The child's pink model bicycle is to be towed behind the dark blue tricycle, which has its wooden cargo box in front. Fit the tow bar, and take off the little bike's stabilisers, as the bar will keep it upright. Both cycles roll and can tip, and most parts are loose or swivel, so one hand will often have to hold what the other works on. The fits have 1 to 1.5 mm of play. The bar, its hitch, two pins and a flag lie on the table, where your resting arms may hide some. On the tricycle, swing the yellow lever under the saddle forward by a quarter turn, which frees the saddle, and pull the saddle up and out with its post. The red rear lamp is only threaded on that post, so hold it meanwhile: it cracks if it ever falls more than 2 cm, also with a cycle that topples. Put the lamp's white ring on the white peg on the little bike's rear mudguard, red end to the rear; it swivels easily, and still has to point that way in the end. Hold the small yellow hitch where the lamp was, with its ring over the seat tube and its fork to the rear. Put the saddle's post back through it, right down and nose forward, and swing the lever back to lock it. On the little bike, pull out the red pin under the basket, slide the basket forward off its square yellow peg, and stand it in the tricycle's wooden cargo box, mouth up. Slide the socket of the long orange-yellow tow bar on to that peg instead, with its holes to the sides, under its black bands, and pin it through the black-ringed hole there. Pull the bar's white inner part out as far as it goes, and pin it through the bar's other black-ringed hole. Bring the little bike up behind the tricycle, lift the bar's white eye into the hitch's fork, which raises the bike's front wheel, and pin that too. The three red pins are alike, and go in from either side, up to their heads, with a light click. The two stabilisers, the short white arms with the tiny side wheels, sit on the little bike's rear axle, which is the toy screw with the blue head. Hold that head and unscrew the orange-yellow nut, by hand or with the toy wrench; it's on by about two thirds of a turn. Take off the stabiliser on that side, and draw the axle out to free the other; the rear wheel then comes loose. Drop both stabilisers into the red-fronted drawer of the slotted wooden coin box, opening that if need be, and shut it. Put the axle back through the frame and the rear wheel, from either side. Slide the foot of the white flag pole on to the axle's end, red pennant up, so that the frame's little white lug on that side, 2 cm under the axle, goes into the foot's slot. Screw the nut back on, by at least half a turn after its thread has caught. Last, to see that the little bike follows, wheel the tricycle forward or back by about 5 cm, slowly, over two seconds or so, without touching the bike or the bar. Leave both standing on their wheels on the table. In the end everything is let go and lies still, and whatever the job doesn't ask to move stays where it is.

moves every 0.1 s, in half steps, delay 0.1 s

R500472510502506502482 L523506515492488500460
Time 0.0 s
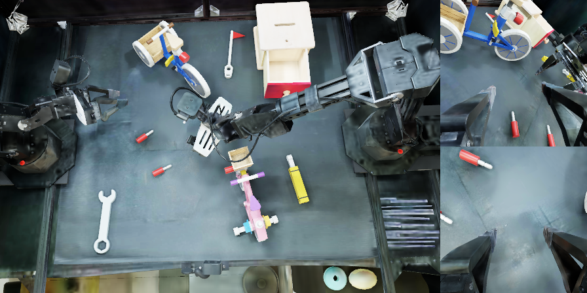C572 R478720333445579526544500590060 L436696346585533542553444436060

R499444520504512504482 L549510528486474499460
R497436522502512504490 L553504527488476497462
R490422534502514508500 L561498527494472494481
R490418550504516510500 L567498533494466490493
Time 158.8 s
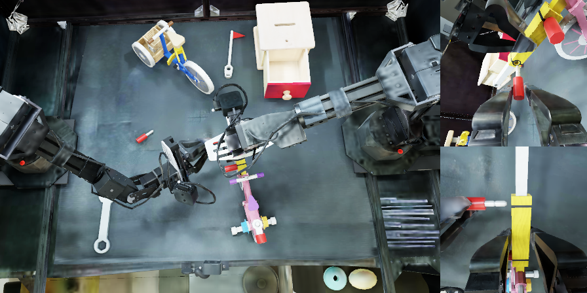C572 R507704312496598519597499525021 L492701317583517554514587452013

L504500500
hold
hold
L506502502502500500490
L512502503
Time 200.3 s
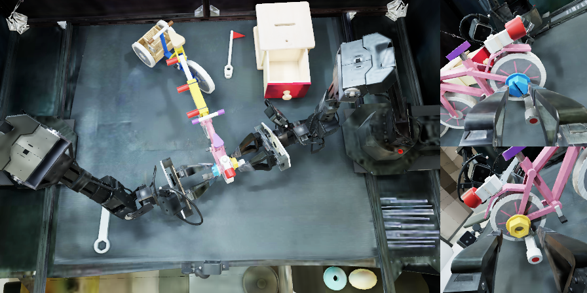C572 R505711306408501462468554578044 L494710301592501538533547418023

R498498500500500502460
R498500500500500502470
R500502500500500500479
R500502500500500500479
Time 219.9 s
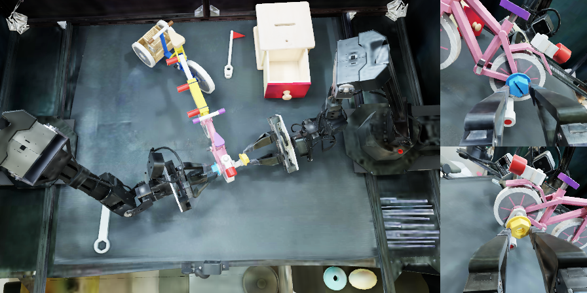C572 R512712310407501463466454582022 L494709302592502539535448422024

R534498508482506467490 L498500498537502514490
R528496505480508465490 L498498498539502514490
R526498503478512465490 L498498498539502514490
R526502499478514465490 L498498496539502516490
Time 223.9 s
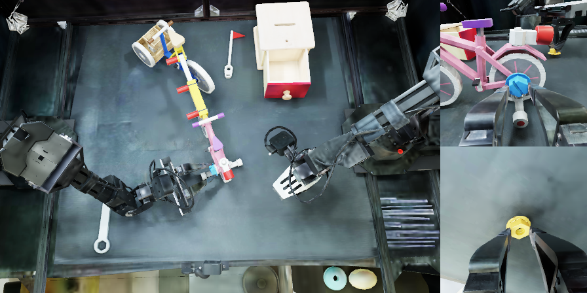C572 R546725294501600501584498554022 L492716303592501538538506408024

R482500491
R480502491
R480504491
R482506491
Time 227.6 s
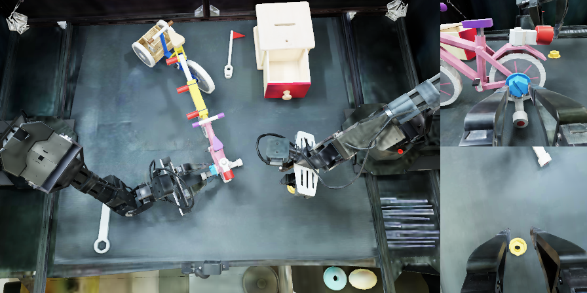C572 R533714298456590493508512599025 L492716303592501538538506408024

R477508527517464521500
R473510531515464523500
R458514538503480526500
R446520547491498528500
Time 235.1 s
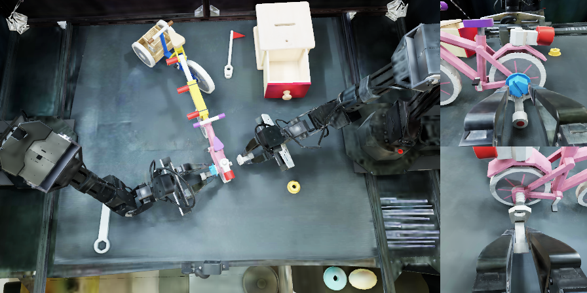C572 R511721312422555471458489590012 L492717303592504539539506408024

R525474525542484506490
R523476527542486506490
R523478531542486504490
R520478533542488504490
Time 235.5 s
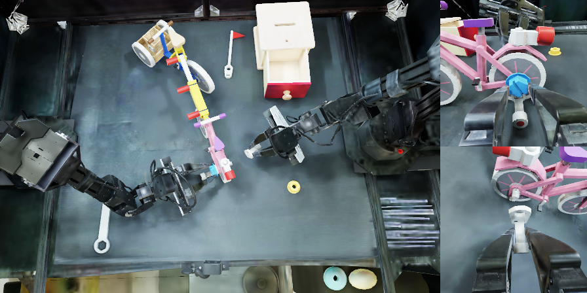C572 R516716316422558477451464579012 L492717303592506539539506408024

R522480541544490502490
R524478545544492500490
R529474557536502496490
R531470566532512494490
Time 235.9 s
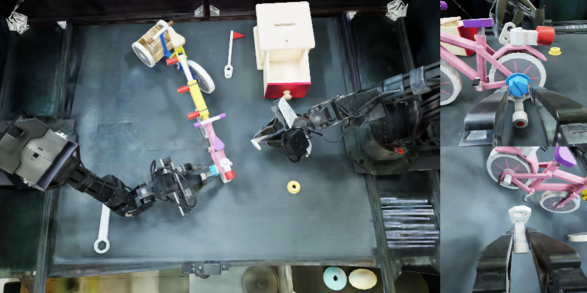C572 R520711323422561488446443563012 L492717303592506539539506408024

R529476561524514493490
R529476561521520489490
R531472566519524487490
R529472565517526489490
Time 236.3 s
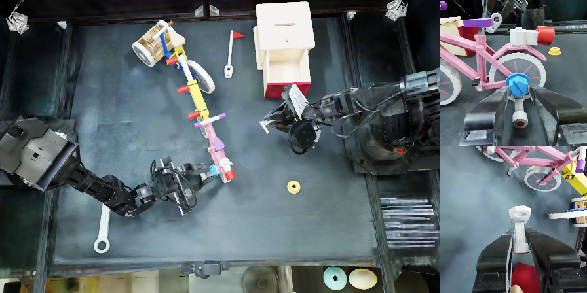C572 R526706334424565505449436557012 L492717303592506539539506408024

R523464567519524487490
R521460571523520485490
R511466555519514489490
R508470548523506485490
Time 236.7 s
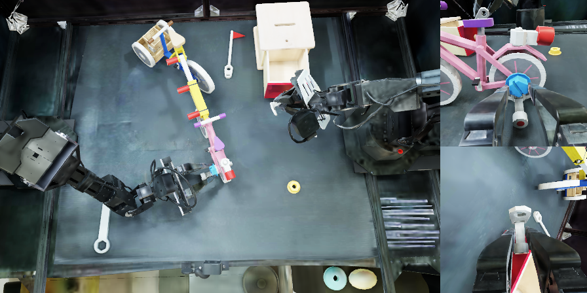C572 R532702345432569523449432554012 L492717303592506539539506408024

R508468546529498481490
R510466551535494476490
R510468551535492474490
R510470549531492471490
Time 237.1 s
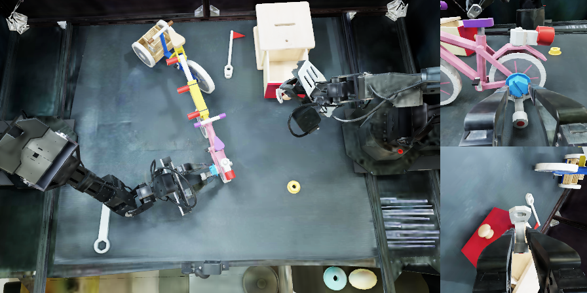C572 R536698353440572534439431539012 L492717303592506539539506408024

R510470549529492469490
R512472549530492467490
R510474549528492465490
R510476547526492463490
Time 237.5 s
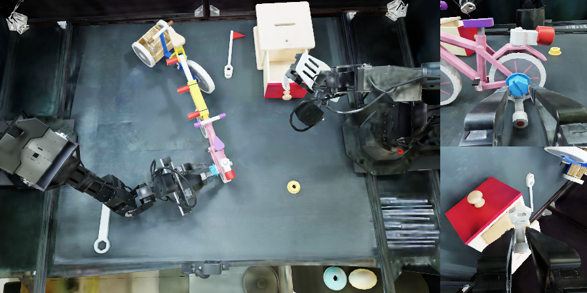C572 R540694361452575544424439522012 L492717303592506539539506408024

R512476549524494461490
R512478549520494461490
R512480549518494459490
R514486549516496457490
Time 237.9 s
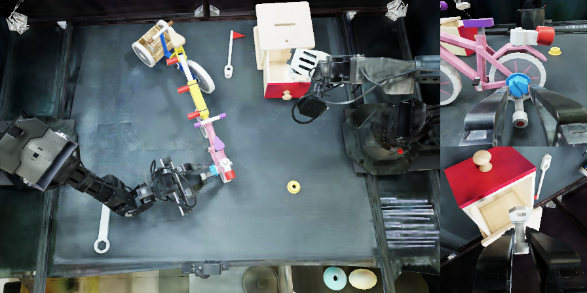C572 R544692368467579553410457509012 L492717303592506539539506408024

R512490545514496457490
R508500538510496454490
R506508532506494454490
R501524524504494462490
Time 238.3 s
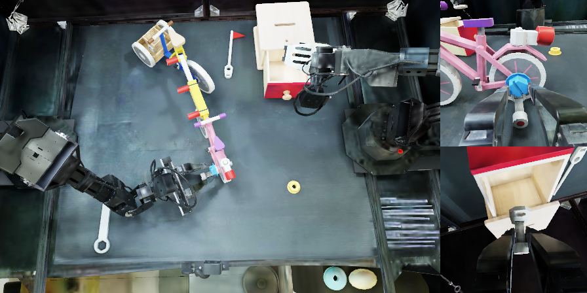C572 R547692374487581557402483502012 L492717303592506539539506408024

R499536520504496468490
R495554514503498480490
R492568510502498490490
R494554506
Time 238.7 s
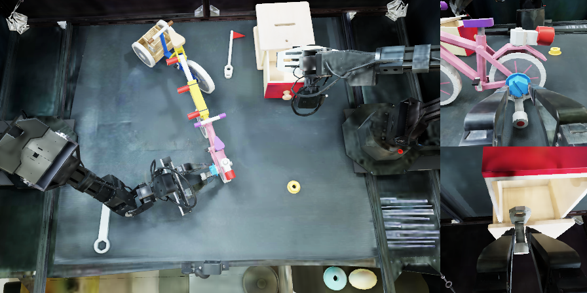C572 R548699377498582558400498499012 L492717303592506539539506408024

R498532502
R502512504
R500506502500500498519
R500504502500500498519
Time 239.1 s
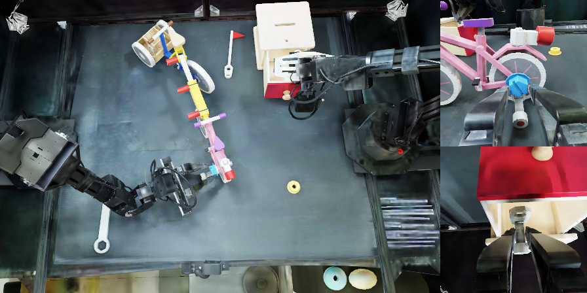C572 R547704377498582558400499498013 L492717303592506539539506408024

R502504504500502496515
R502502504
hold
R496498502
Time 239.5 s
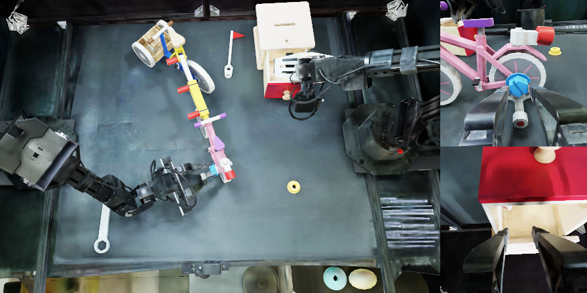C572 R548705377499582558400500499029 L492717303592506539539506408024

R494498502
R494496502
R494496500
R498468500
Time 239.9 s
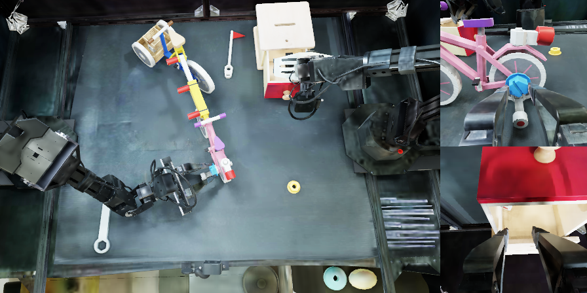C572 R548705377500582558400500499029 L492717303592506539539506408024

R498440498
R498420498
R485424479494496502500
R472432461488492499500
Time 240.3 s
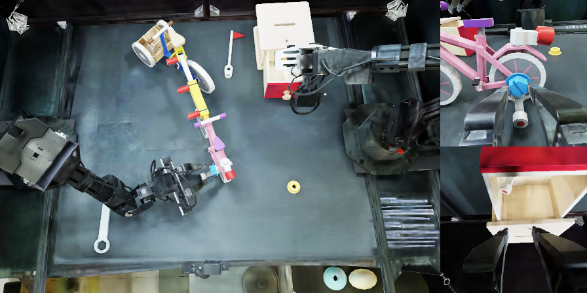C572 R547696377500582557400501499029 L492717303592506539539506408024

R464444452486490499500
R455462444486488499517
R449478436486488499517
R445486429486488499510
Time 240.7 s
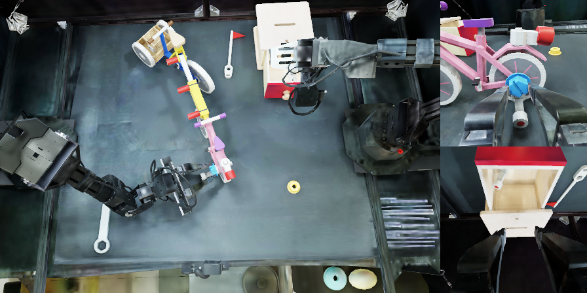C572 R541687370499586551400502495040 L492717303592506539539506408024

R443492427484486499500
R443492427484486499500
R443494429484488497500
R443496427486486497500
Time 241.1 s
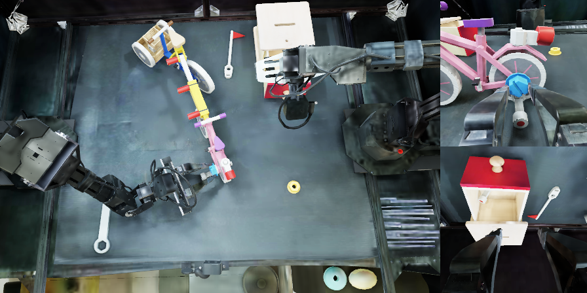C572 R532686359497590543401502488046 L492717303592506539539506408024

R443498425484486497500
R443498425484486499500
R445498425484488499500
R445498425484488499500
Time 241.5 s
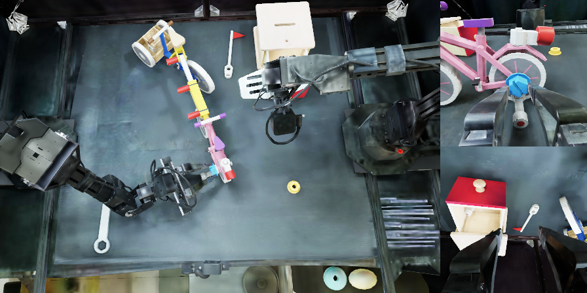C572 R523686347496594535402502482046 L492717303592506539539506408024

R445496425484486497500
R447498425484486497500
R446498423484486499500
R448498423484488499500
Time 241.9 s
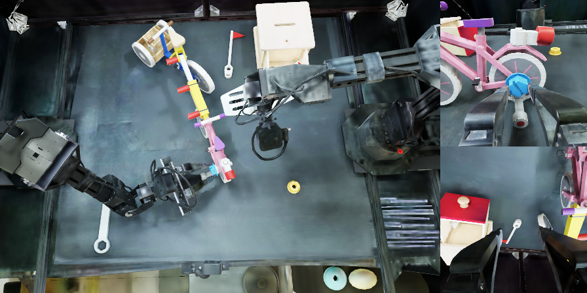C572 R513687336496596526403502476046 L492717303592506539539506408024

R446500423484486499500
R448502423484486499500
R451502430484488499500
R466500446488490499500
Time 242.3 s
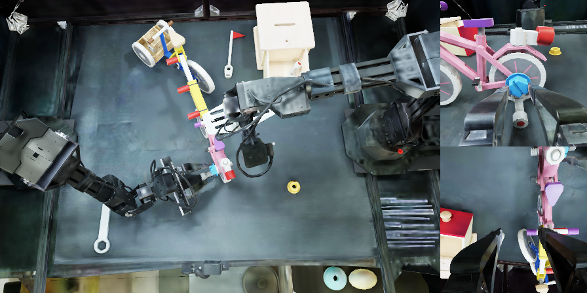C572 R504688325496598518405502470046 L492717303592506539539506408024

R474506459490492502500
R480512465490492502500
R480512467490492502500
R483510469492494502500
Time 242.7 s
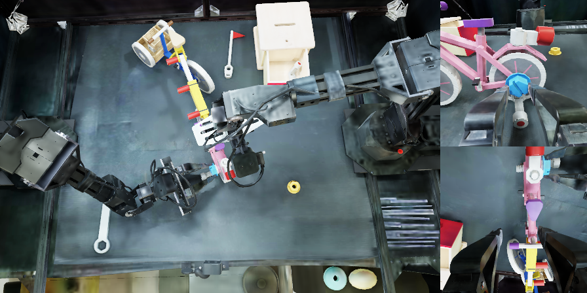C572 R499691319497599512406501466046 L492717303592506539539506408024

R485506471494494502500
R489502475494494502500
R489500475494494504500
R489500477494494504500
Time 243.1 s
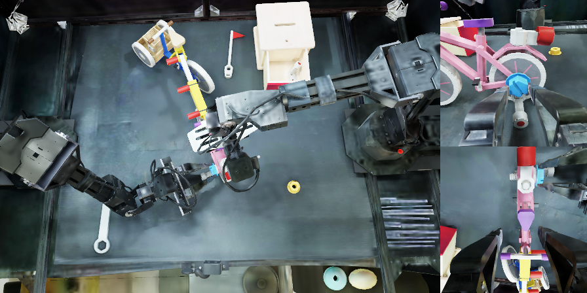C572 R497694316498599510406501465046 L492717303592506539539506408024

R489500477494494504500
R491498478494494502500
R495494482496496502500
R499492484
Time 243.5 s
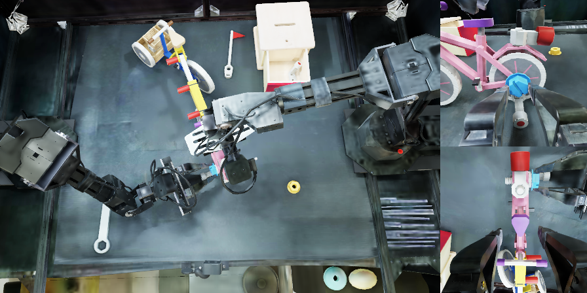C572 R496696315498600508407501463046 L492717303592506539539506408024

R499488486
R499488486
R499488488
R501490488
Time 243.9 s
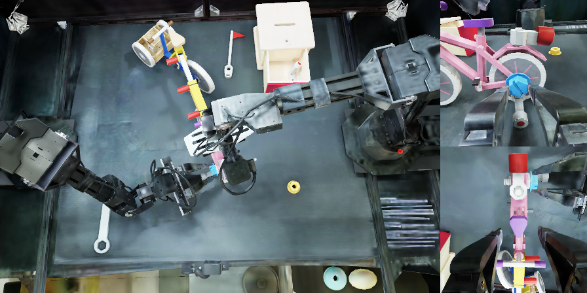C572 R495696314497600507407500463046 L492717303592506539539506408024

R500490494
R500490496
R500492500
R500492500
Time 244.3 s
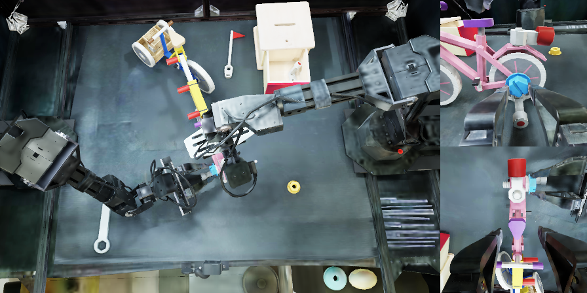C572 R495695313497600507407500462046 L492717303592506539539506408024

R500496500
hold
hold
hold
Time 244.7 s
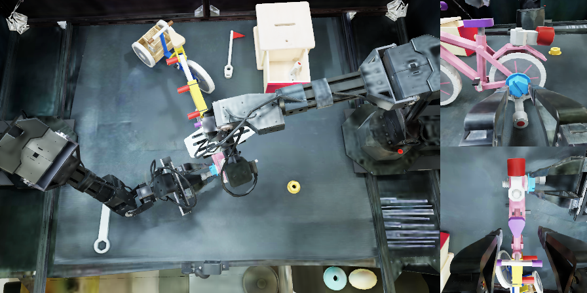C572 R495695313496600507407499462046 L492717303592506539539506408024

R502512502496500506500
R504518502494498510500
R508528506494500510500
R508522508496502504500
R507522512
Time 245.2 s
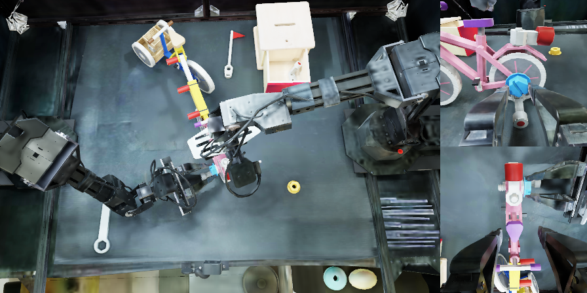C572 R495696312490599503409492460046 L492717303592506539539506408024

R507526512
R505528512
R506528510
R506528510
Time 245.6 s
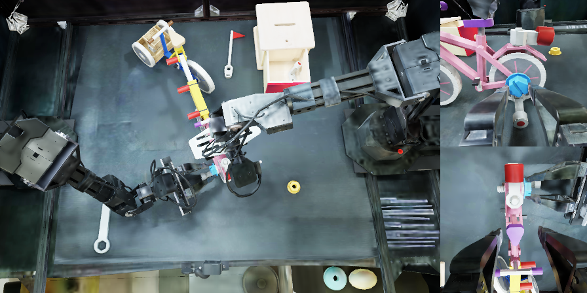C572 R495698312489599502409491460046 L492717303592506539539506408024

R505526512
R508524510
R507522512
R507522512
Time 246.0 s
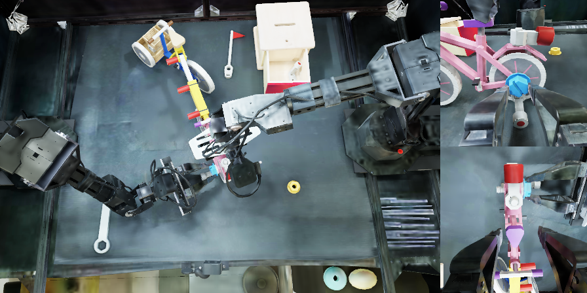C572 R495698312488599502409490460046 L492717303592506539539506408024

R507522512
R508522510
R506518508
R504512506
R502506502
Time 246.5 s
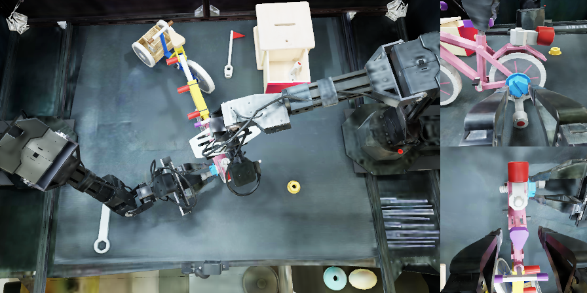C572 R496701313490599503408492461046 L492717303592506539539506408024

hold
hold
hold
hold
R500498500500500502460
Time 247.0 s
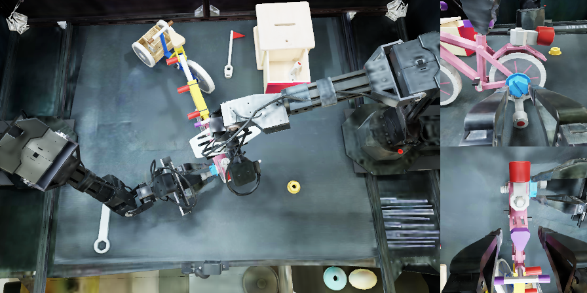C572 R496701313491600503408493462046 L492717303592506539539506408024

R500498500500500502460
R498498500500500502468
R500498500500500500478
R500498500500500500478
